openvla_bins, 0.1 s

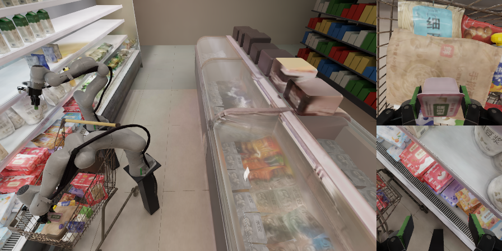R -1265 -150 1518, -33 90 28, -72 -44 54, 87. L -957 639 1286, 0 78 63, -12 -62 77, 61. Camera 1426, 0 -78 -62

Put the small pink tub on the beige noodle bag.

128 128 128 128 128 128 254 128 129 129 128 128 128 116
